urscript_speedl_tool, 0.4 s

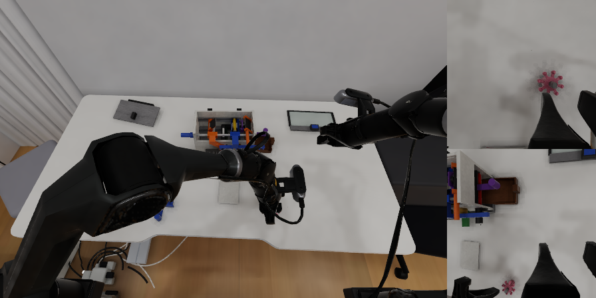R 281 480 338, -24 89 38, 97 26 1, 40. L 140 597 205, 34 94 -2, -5 0 -100, 31. Camera 684, 0 84 54, 100 0 0

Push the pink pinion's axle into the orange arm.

speedl(in_tool([0.000, 0.000, 0.000, 0.00, 0.00, 0.00]), a=5) # right
rq_move(152) # right
speedl(in_tool([-0.006, 0.001, 0.049, 0.00, -0.01, -0.03]), a=5) # left
rq_move(178) # left
